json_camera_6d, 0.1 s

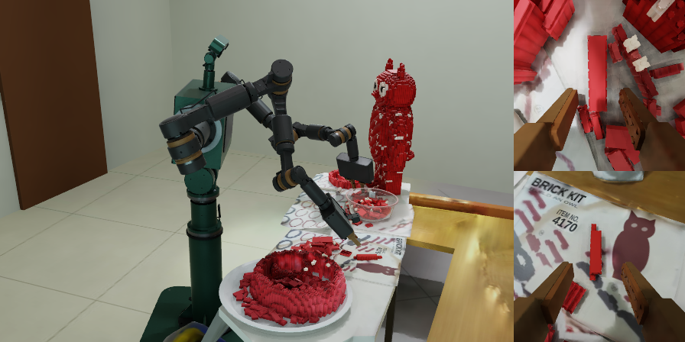R 300 208 1594, 64 71 28, 3 34 -94, 36. L 409 71 2104, 22 80 56, 76 22 -62, 30. Base. Camera 816, 0 -94 -34
{"right": {"position": [0.300, 0.208, 1.594], "rotation": [0.764, -0.616, -0.191, 0.035, 0.335, -0.941], "gripper": 0.036}, "left": {"position": [0.409, 0.071, 2.104], "rotation": [0.616, -0.562, 0.551, 0.755, 0.223, -0.616], "gripper": 0.030}, "base": [0.000, 0.000, 0.000]}

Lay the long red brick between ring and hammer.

{"right": {"position": [0.301, 0.208, 1.594], "rotation": [0.764, -0.617, -0.191, 0.035, 0.335, -0.942], "gripper": 0.035}, "left": {"position": [0.410, 0.073, 2.105], "rotation": [0.616, -0.562, 0.552, 0.755, 0.222, -0.618], "gripper": 0.029}, "base": [0.000, 0.000, 0.000]}
